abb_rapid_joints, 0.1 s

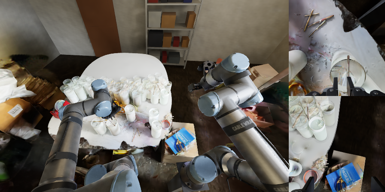R joints -71 -54 -112 -78 82 15, 376 -329 419, 45 1 -89, 2 -100 0, 88. L joints -75 -69 -123 -78 90 152, 353 232 224, 0 0 -100, -68 73 0, 18. Camera -109 21 925, 68 -3 -73, -7 -100 -2
T_ROB_R: MoveAbsJ [-71.5,-54.3,-112.1,-77.9,82.0,15.3], vmax, fine, tool0;
T_ROB_R: g_MoveTo 87.6;
T_ROB_L: MoveAbsJ [-75.2,-69.0,-123.2,-77.6,90.2,151.8], vmax, fine, tool0;
T_ROB_L: g_MoveTo 17.9;

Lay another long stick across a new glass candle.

T_ROB_L: MoveAbsJ [-77.3,-67.9,-121.5,-80.4,90.2,149.7], vmax, fine, tool0;
